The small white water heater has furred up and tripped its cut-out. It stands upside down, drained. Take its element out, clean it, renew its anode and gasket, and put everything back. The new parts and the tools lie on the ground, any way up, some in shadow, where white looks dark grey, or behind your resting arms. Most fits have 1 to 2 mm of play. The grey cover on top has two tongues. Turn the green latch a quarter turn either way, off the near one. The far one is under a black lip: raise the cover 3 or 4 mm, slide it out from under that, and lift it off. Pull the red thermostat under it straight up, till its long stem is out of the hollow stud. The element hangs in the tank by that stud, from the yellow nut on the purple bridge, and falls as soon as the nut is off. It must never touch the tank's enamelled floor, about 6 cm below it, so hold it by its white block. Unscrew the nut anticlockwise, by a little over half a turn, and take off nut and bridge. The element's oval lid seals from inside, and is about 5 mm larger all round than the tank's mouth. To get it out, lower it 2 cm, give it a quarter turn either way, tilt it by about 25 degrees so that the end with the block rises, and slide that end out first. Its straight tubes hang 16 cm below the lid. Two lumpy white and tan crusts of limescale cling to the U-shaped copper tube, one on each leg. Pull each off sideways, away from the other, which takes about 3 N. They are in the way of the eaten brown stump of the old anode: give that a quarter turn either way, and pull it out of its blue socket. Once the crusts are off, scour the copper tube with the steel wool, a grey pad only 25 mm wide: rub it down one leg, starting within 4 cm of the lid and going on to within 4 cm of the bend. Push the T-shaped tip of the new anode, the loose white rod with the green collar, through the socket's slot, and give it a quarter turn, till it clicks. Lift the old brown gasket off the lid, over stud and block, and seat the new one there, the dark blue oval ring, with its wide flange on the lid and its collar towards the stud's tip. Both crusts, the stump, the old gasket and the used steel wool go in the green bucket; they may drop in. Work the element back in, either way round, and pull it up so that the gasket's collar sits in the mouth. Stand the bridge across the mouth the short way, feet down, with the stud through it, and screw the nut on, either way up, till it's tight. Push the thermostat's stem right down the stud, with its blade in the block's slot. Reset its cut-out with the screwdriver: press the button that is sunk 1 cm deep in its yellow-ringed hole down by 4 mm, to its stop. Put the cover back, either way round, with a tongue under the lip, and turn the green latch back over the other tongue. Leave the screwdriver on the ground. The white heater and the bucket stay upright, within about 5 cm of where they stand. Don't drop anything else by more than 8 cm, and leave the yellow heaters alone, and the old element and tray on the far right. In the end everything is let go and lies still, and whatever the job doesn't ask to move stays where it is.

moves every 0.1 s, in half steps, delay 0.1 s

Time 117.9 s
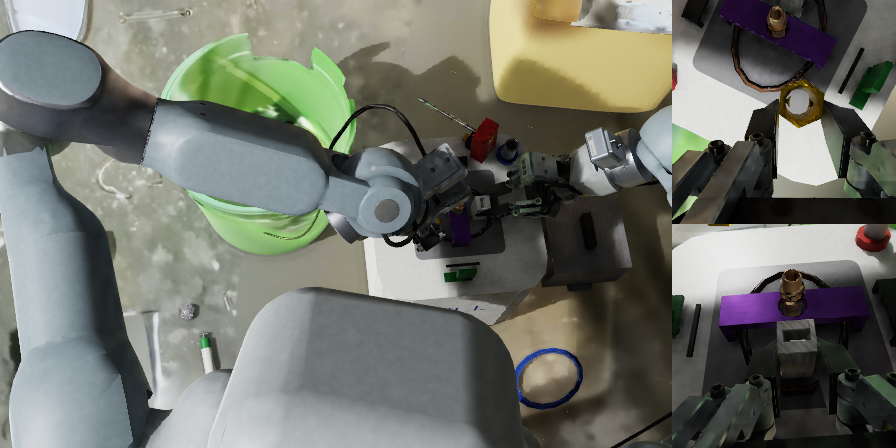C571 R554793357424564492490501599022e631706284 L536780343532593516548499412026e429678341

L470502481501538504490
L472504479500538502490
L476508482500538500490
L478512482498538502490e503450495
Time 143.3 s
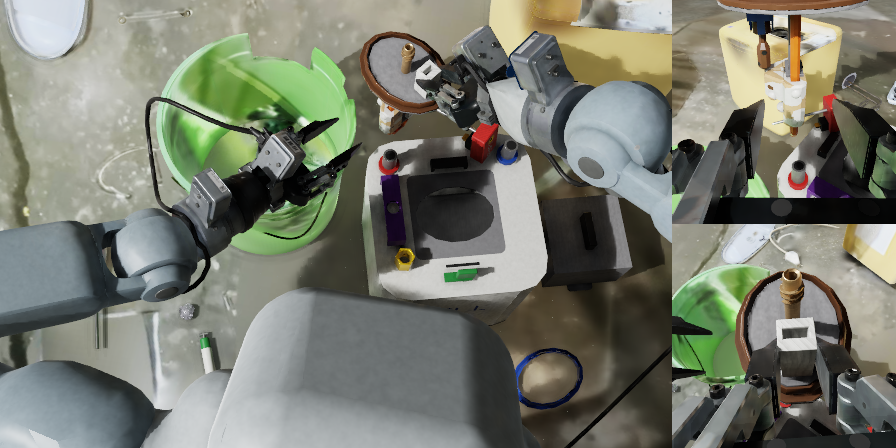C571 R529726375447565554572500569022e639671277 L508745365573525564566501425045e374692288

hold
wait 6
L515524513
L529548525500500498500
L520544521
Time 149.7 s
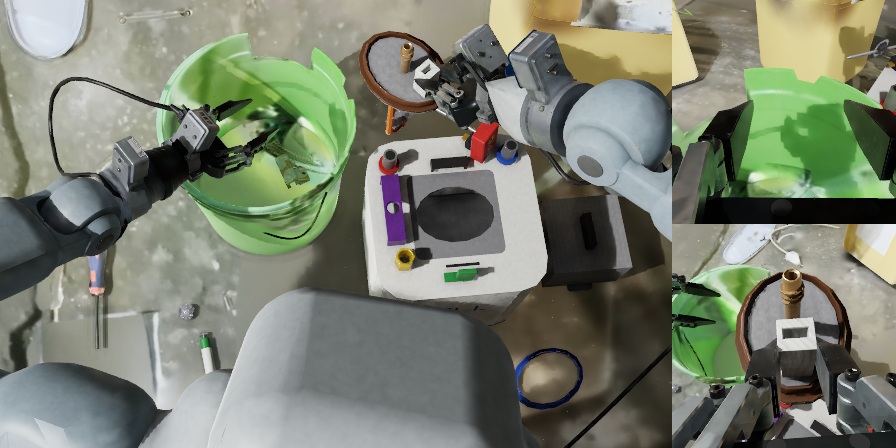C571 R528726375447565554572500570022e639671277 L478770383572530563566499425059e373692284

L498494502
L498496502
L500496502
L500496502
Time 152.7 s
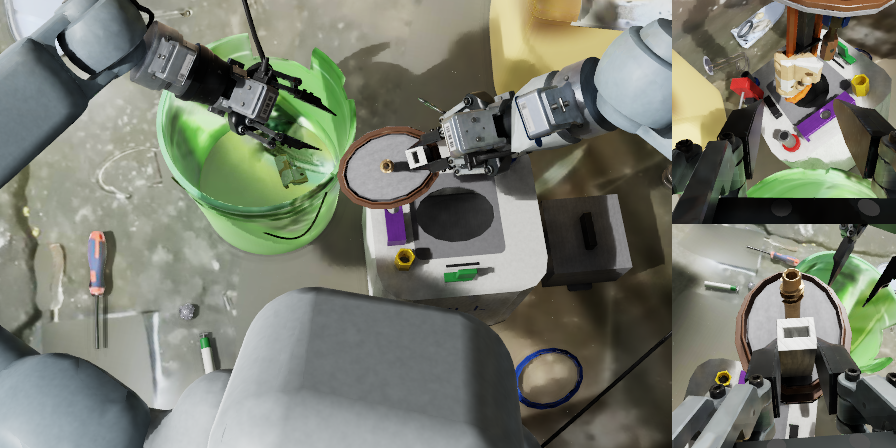C571 R525726346435576501464469588022e636660280 L502741362581556482456537418046e383693305

R501498473506466491490 L523464483512532512500
R501496486505478493490 L519474490507520507500
R502496487503482495490 L513482493507516507500
R501496484503480495490 L511486492508516509500
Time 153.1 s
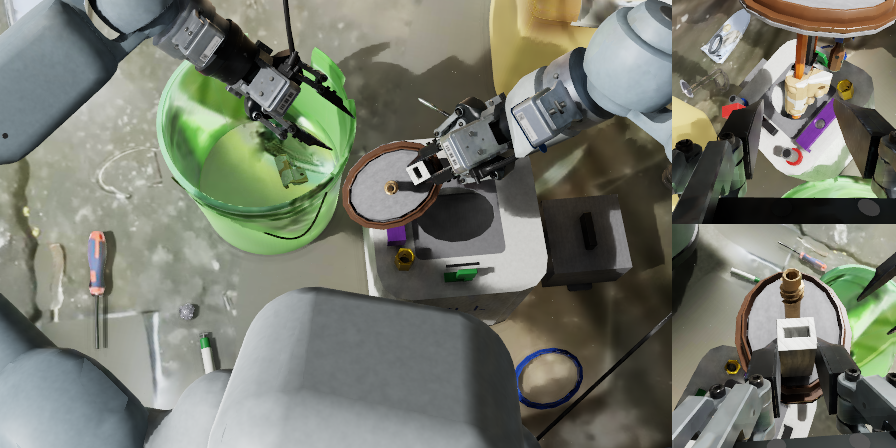C571 R525725341440580492447468578022e634659283 L505735359573563473440538429046e389692313

R499498484505482493490 L515482491507516507500
R500498488505486495490 L509486494505514507500e517472523
R499498484503484495490 L504494499503508504500e507470515
R501500482503482493490
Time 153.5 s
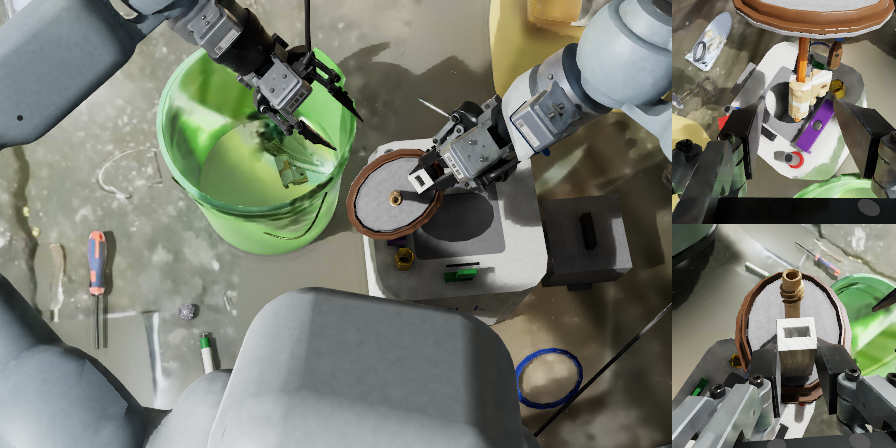C571 R526725338444582488437468571022e633658285 L507732358567567469433539437046e392689317

R501498484503482493490 L498506500
R502496487503484495490 L500504500
R500498492504488497490 Le498480500
R499500496 Le498480500
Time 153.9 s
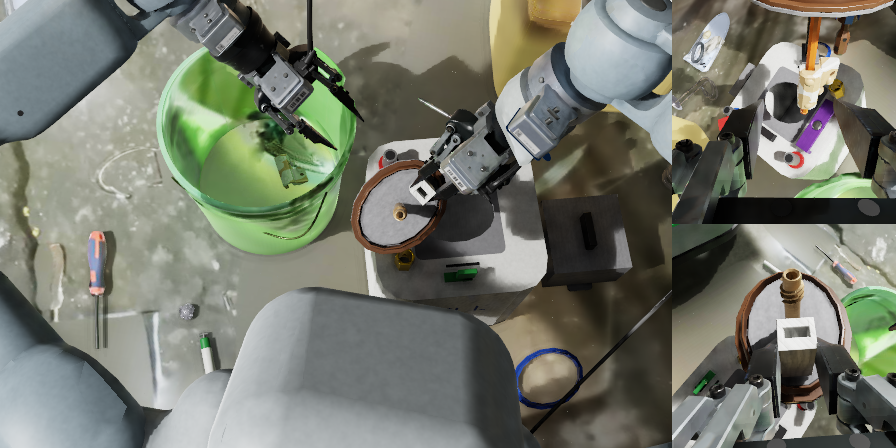C571 R526725335449584484429468563022e632656286 L508732357568567468433538437046e392687318

L496504501
Re496490503 L498504500
Re496490503
hold
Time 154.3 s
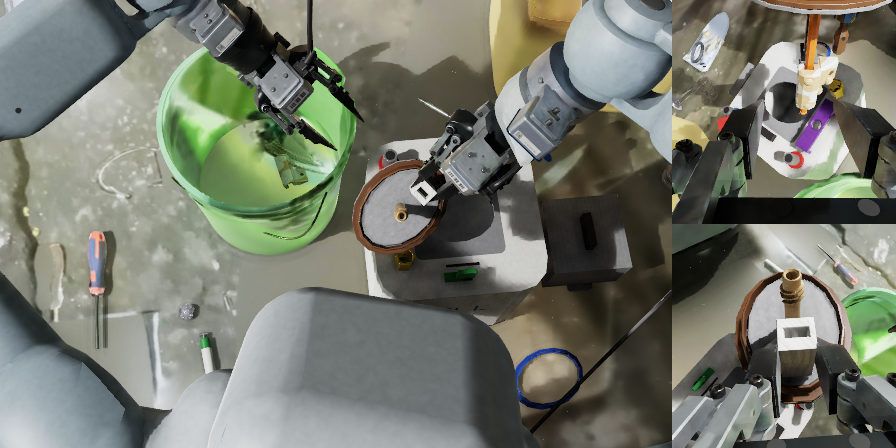C571 R526725335449585485428468562022e631656286 L507733358567567469432538437046e392685318

hold
R497500496
hold
hold
hold
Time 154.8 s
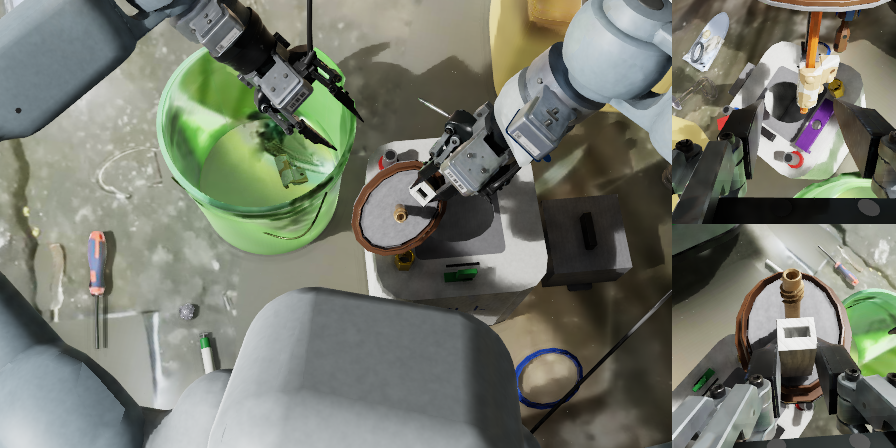C571 R526725335449585484428468562022e631655286 L507733358567567469432538437046e392686318

hold
L511528496
L522556490
L519556484500502502500
L521556482
L524554485
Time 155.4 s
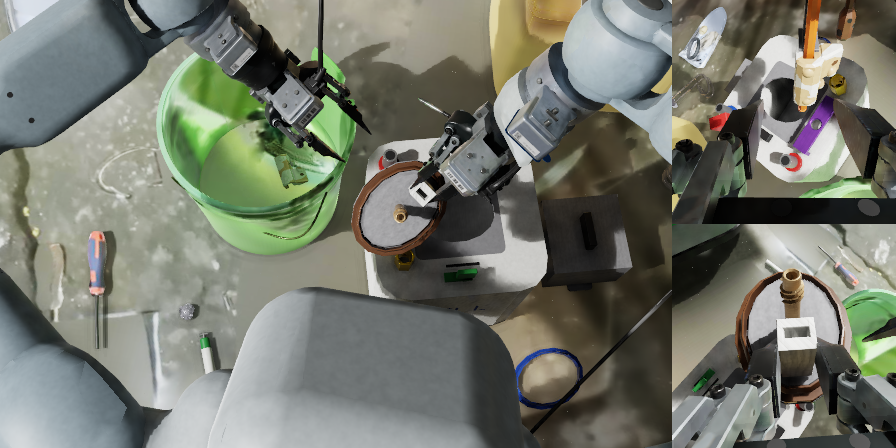C571 R526725335449585484428468562022e631655286 L511742357568567470433540437046e393688319

L523558481
L514536487
L514528489
L515526491
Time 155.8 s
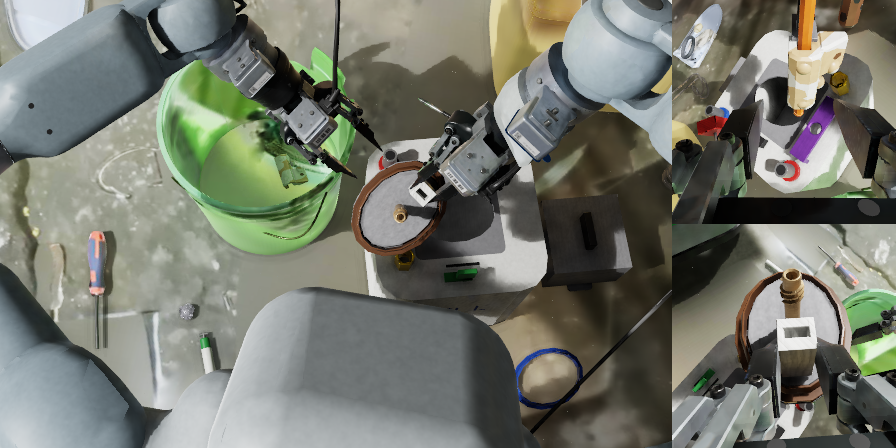C571 R526725335449585484428468562022e631655286 L514750356567567470433539437046e395691320

L516526487
L510518490
L510514490
L511514492
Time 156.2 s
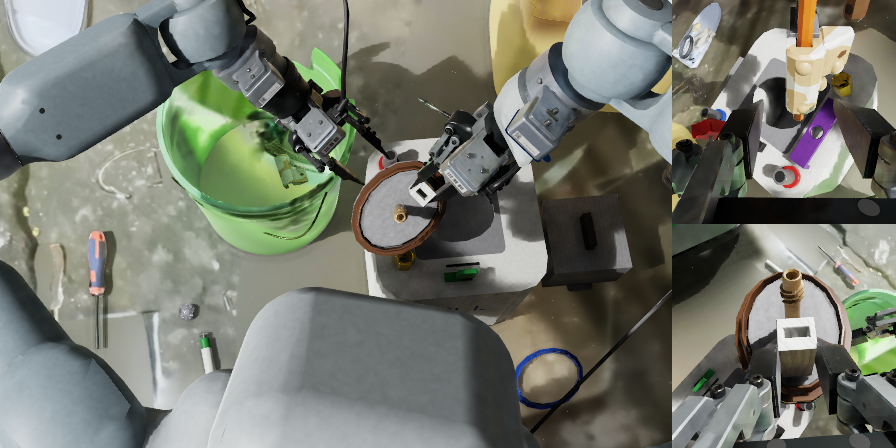C571 R526725335449585484428468562022e631655286 L517753354567567470433539437046e396692321

L512514490
L510514490
L510514490
L509512492
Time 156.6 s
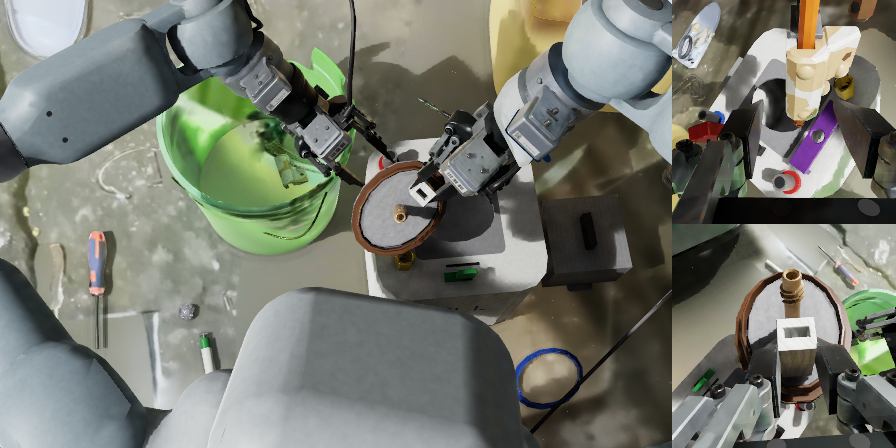C571 R526725335449585484428468562022e631655286 L518755353567567470433539437046e396693321

L507508493500500502460
L503504495500500502460
L501502496500502502465
L502500498500502500478
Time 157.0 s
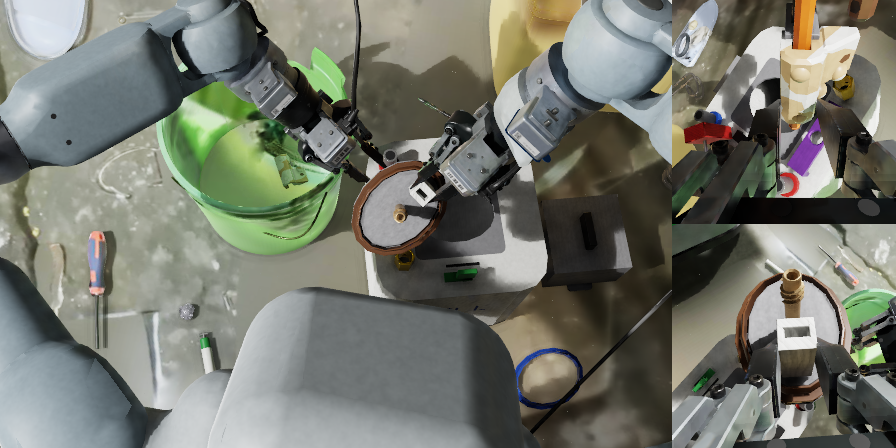C571 R526725335449585484428468562022e631655286 L519756353567568470432538437023e397693321

L502500498500500500478
L502500498500500500478
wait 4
L484492513
L465482529
L452478546
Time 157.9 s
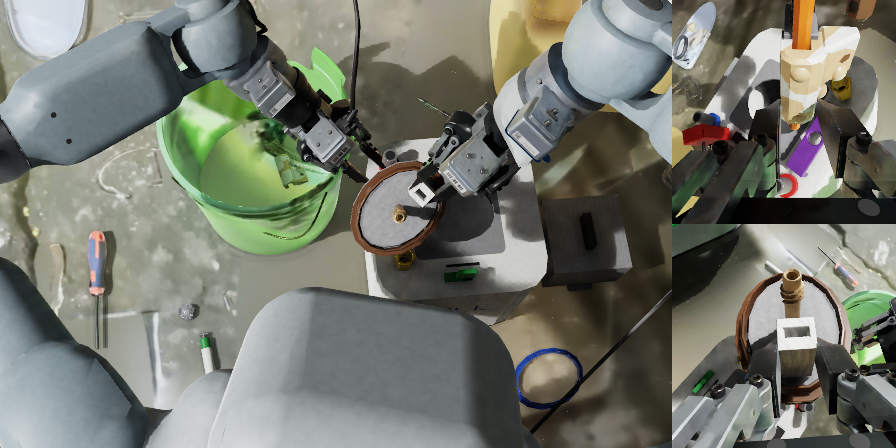C571 R525724335448584484428468562022e631655286 L517755354566568468431538438023e397693321

R504504501 L449476552
L449490552497492505490
L443504554494486511490
L449510544494486511490
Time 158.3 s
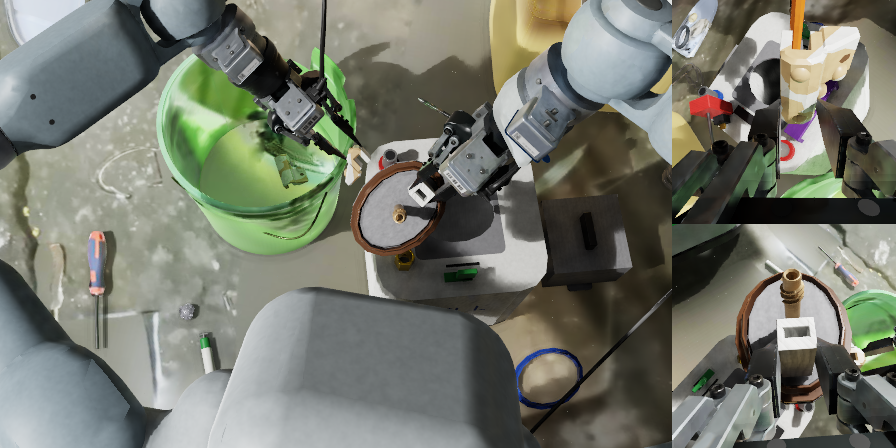C571 R526725335449585484428468562022e631655287 L506754363565570470433534434023e395691320

L451516542494484511490
L447522545490482514490
L441526546489480516490
L444526547489480518490
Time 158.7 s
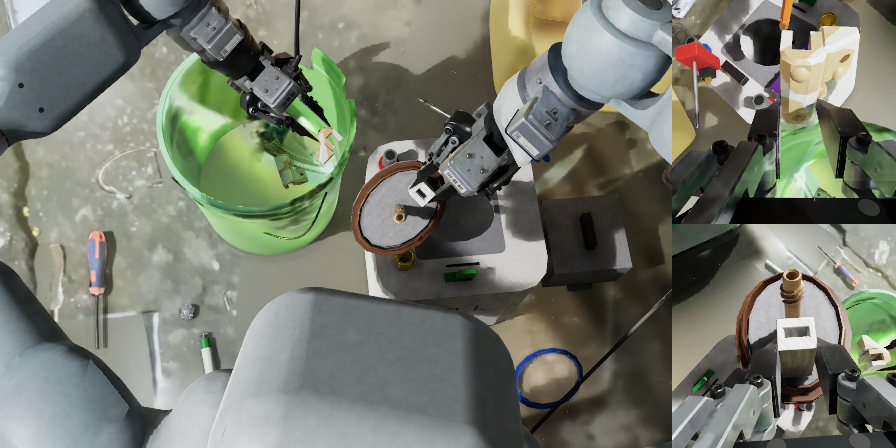C571 R526725335449585484428468562022e631655287 L496758371562574473438524425023e395689321

L443528545489480518490e506480509
L447526543491480516490e506478509
L445526541491480516490
L454524535493484516490
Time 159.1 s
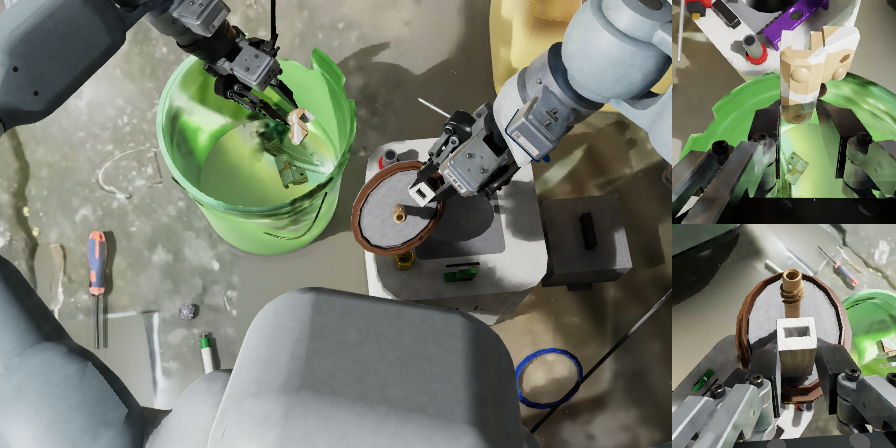C571 R526725335449585484428468562022e631655287 L487762378557579475446513417023e396687322

L461520530494486513490
L468514524494488511490
L477510517495492507490e505480507
L482508514497494505490e505478507
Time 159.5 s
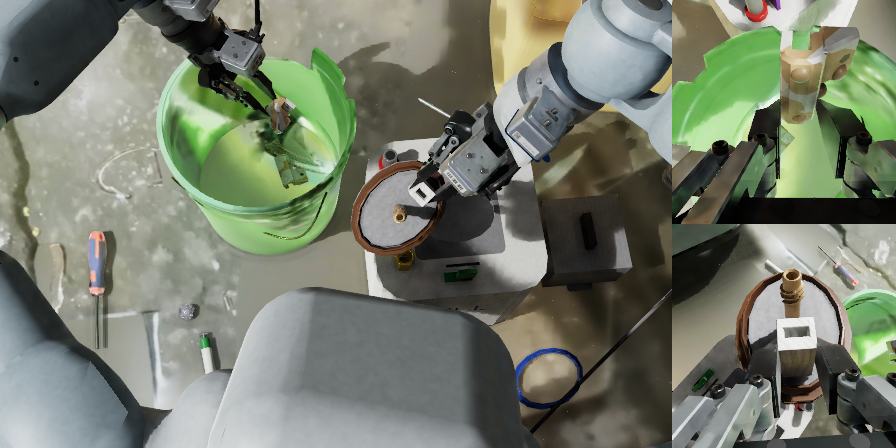C571 R526725335449585484428468562022e631655287 L479766383552582476454504411023e398686323

L480508514499494506490
L482506514499494506490
L486504511499496504490
L485504509499496504490
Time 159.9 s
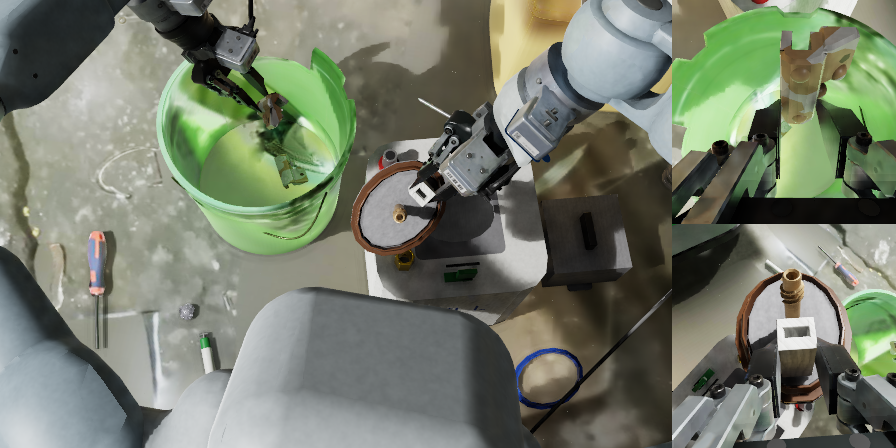C571 R526725335449585484428468562022e631655287 L476768386551583477457502410023e399683324

L485506509497496505490e505482507
L485506509497496505490e508478509
L488502510
L493500505500498502538
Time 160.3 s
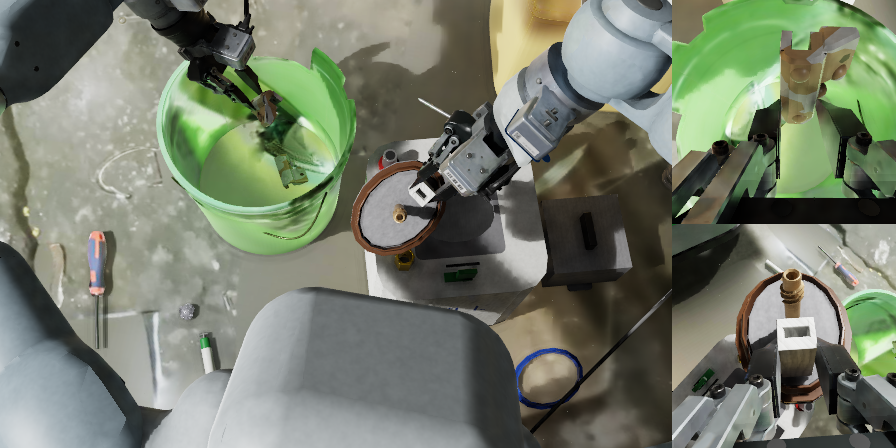C571 R526725335449585484428468562022e631655287 L474769387549584477459499409023e399681325

L500498502500498500538
L500498500500500500532
L500498500500500500513
hold
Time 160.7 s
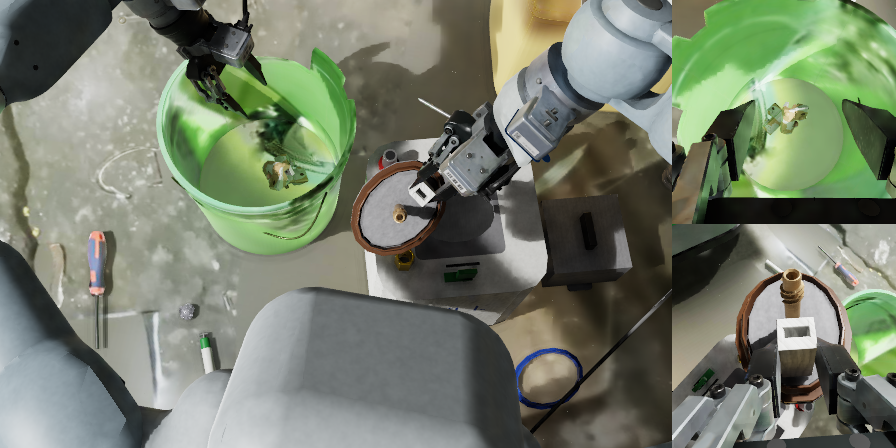C571 R526725335449585484428468562022e631655287 L474769387549584478459499409059e400681325

hold
hold
hold
hold
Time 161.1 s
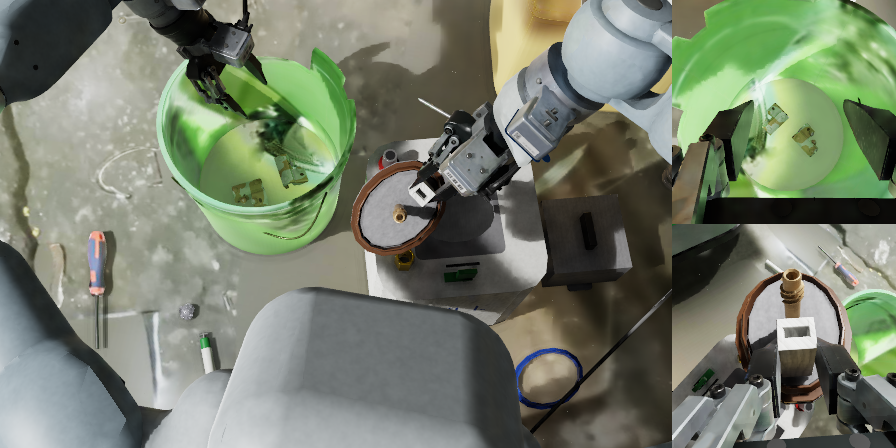C571 R526725335449585484428468562022e631655287 L474769387549584478459499409059e398681324

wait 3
R500498520491514504490 L514484489497494486500
R500496541483526507490 L529466480497486472500
R502496553481530508490 L530462476496484466500
R500496553481530510490 L533462471494484467500
R498496555481530510490 L536460473494486467473
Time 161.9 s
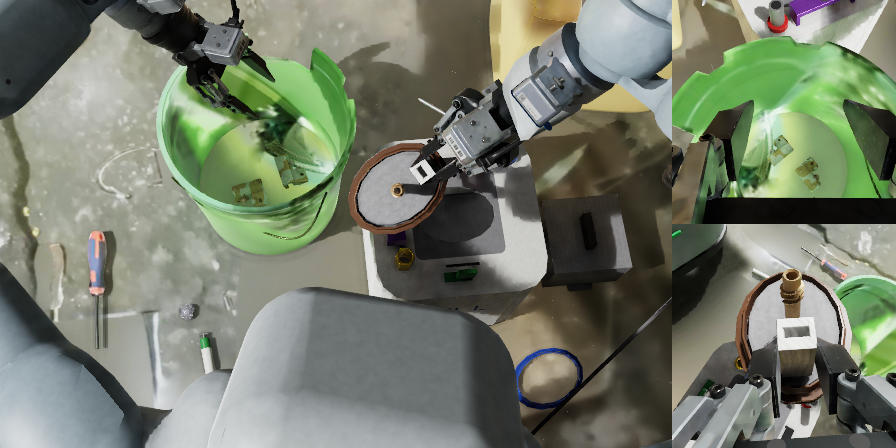C571 R526724344441579484444474578022e630657289 L480761383568571482470504405059e392683318

R500498555481530510490 L535458471494486467473
R500496555481530510490 L536458473494484467480
R502496555481532510490 L533458471494484467495
R500496555481530510490 L533458471494486467500
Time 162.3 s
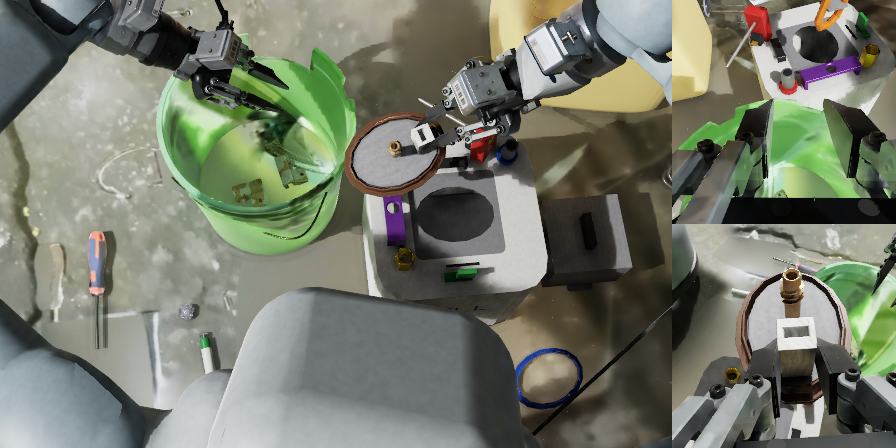C571 R526723355433573488464482592022e629659291 L487751379585551489483506402032e385685310

R500498555481530510490 L533458471494486467500
R500500535489518506490 L521476480496492480500
R501500528491514504490 L517482481495494485500
R497496529489516506490 L522472486496492480500
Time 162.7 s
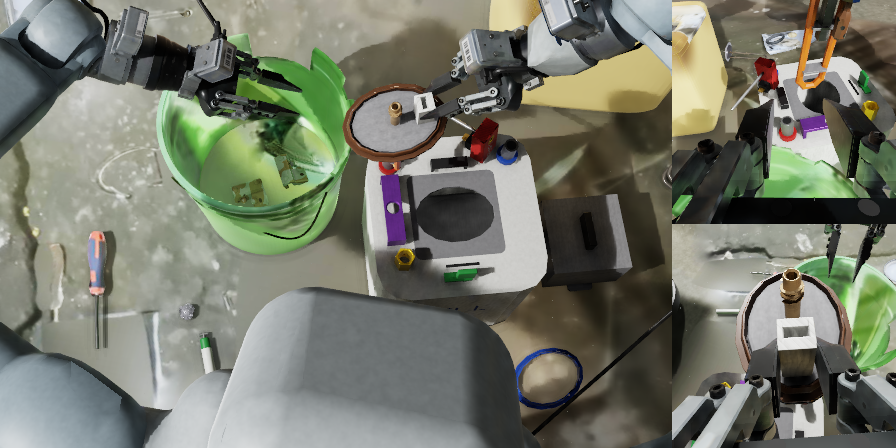C571 R526723363428569491480491597022e628661293 L492744375593535494492504400032e381687304

R500496533491516506490 L519476482496492480500
R500498522494512503490 L514484487497494486500
R497496517494510503490 L510486490498496490500
R497494515494508503490 L511486492498496490500
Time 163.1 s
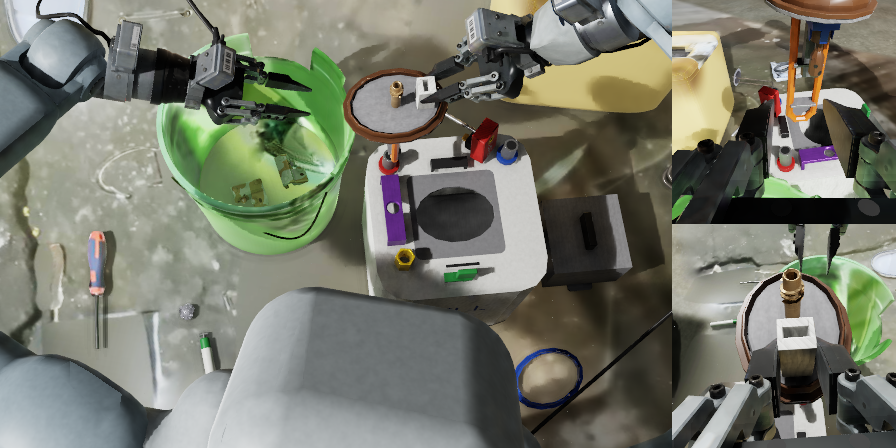C571 R527723368426567495489496599022e628662294 L495740373597525498497503400032e380688301

R497496517494508503490 L511488492496496491500
R497496515495506505490 L509490492497496493500
R497496515495506505490 L507488495499496492500
R499496514496508503490 L507486495499496492500
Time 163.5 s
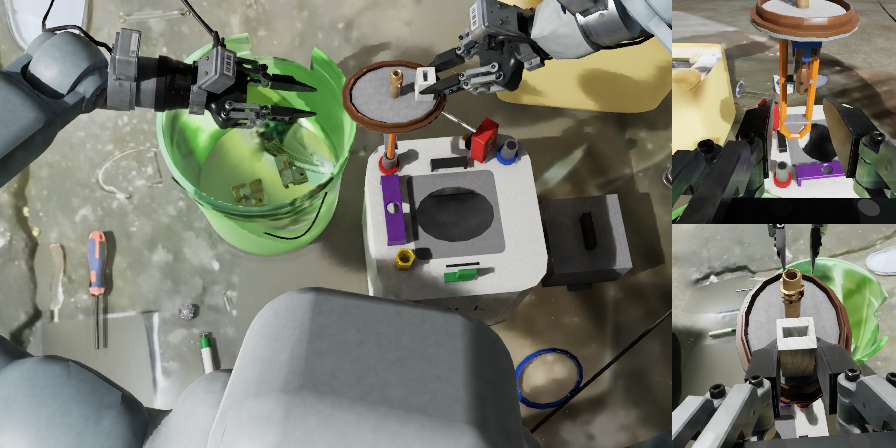C571 R527722371424565496495500600022e627663295 L497737372598519500500501400032e379688300

R498496511496506503490 L507490495499496494500
R497496505 L505496495
R498496502
R496496499
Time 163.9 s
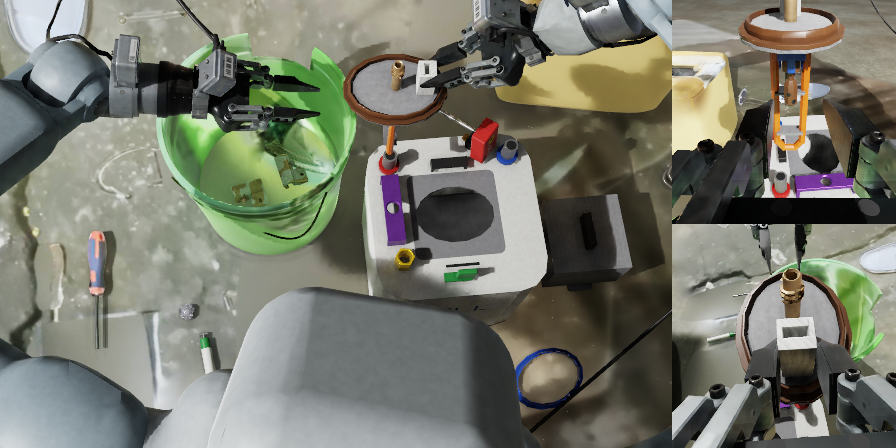C571 R527722372423564497498501600022e627663295 L498736371599517502502500400032e378688299

R496496499
R496496499
R496496499
R496496499
R496496499
R498498498
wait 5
L525512503
L546520506
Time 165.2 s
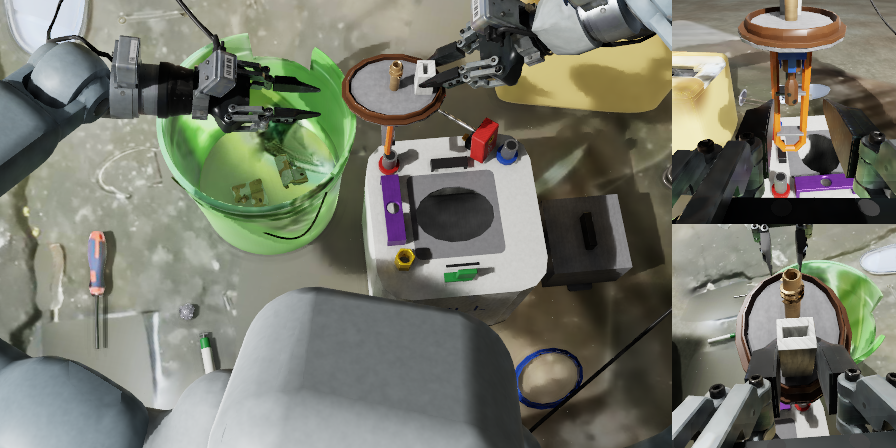C571 R527722372423564497497501600022e627663295 L499737372599517503503501400032e379689300

L549522499
L538520499
L533518500
L530514498
